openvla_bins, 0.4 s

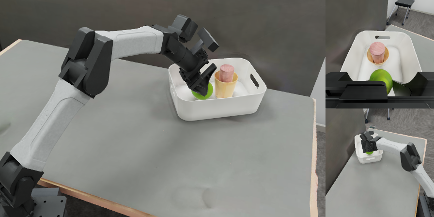R 119 -68 1068, 70 41 59, 25 62 -74, 64. Camera 688, 0 -77 -64

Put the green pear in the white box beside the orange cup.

128 128 128 128 128 128 154
